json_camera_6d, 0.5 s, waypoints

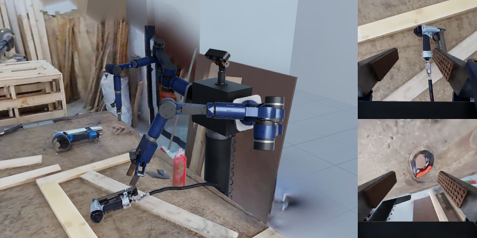R -395 -1 2149, -1 94 33, -20 -33 92, 75. L -188 236 1265, -45 87 19, -31 -35 88, 62. Base. Camera 841, 0 -94 -34
{"right": {"position": [-0.395, -0.001, 2.149], "rotation": [-0.980, 0.060, -0.188, -0.197, -0.327, 0.924], "gripper": 0.075}, "left": {"position": [-0.188, 0.236, 1.265], "rotation": [-0.837, -0.339, -0.430, -0.311, -0.351, 0.883], "gripper": 0.062}, "base": [0.000, 0.000, 0.000]}

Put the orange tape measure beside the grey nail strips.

{"right": {"position": [-0.398, 0.000, 2.163], "rotation": [-0.985, 0.045, -0.165, -0.170, -0.339, 0.925], "gripper": 0.075}, "left": {"position": [-0.188, 0.236, 1.265], "rotation": [-0.837, -0.339, -0.429, -0.311, -0.351, 0.883], "gripper": 0.064}, "base": [0.000, 0.000, -0.002]}
